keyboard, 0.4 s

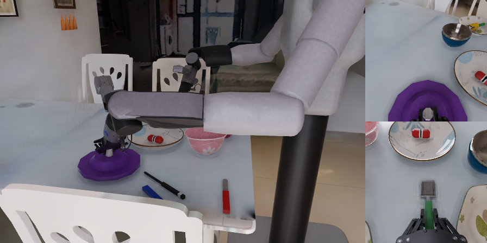R -20 393 1143, -27 74 -62, -92 0 40, 16. L -215 371 742, -33 68 66, 89 0 45, 20. Camera 431, 0 36 93, 100 0 0

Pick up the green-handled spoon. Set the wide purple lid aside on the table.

R> x16 L> d1 f7 s1 z19
